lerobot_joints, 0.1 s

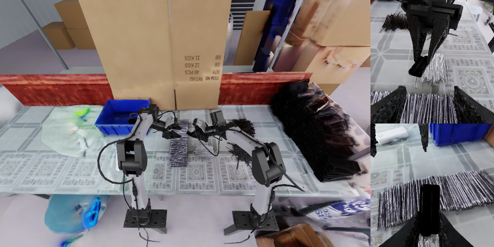R joints 24 111 85 -22 -42 -35, 410 28 159, 20 81 -55, 97 -25 -2, 22. L joints -3 116 105 -73 60 83, 395 111 201, 0 -87 -50, -100 0 1, 55. Camera -113 57 877, 65 2 -76, 2 -100 -2
{"right_j1.pos": 23.6, "right_j2.pos": 110.9, "right_j3.pos": 85.4, "right_j4.pos": -22.2, "right_j5.pos": -41.9, "right_j6.pos": -35.2, "right_grip.pos": 23, "left_j1.pos": -2.7, "left_j2.pos": 116.4, "left_j3.pos": 104.8, "left_j4.pos": -73.2, "left_j5.pos": 59.8, "left_j6.pos": 83.4, "left_grip.pos": 59}

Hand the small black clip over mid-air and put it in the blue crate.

{"right_j1.pos": 25.3, "right_j2.pos": 112.9, "right_j3.pos": 92.0, "right_j4.pos": -28.5, "right_j5.pos": -47.6, "right_j6.pos": -40.3, "right_grip.pos": 0, "left_j1.pos": -2.7, "left_j2.pos": 116.4, "left_j3.pos": 104.8, "left_j4.pos": -73.2, "left_j5.pos": 59.8, "left_j6.pos": 83.4, "left_grip.pos": 60}
